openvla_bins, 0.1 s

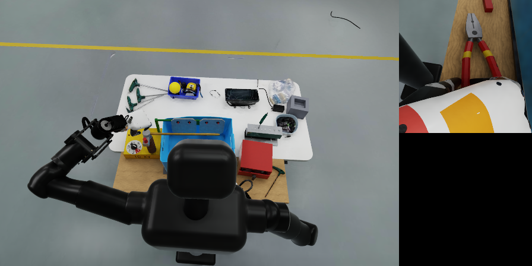R 84 295 1280, -73 33 59, -7 -91 42, 11, tips -40 132 183, -44 168 202, -47 126 145, -65 132 133, -87 137 128. L -257 -7 1098, 1 51 86, 79 -53 31, 17, tips 36 111 196, 39 164 208, 41 119 149, 61 124 139, 84 127 136. Camera 1284, 2 -50 -87

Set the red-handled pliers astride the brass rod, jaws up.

130 128 127 128 128 128 0 128 128 128 128 128 128 128 128 128 128 128 128 128 128 128 128 128 128 128 128 128 59 128 128 128 128 128 128 128 128 128 128 128 128 128 128 128
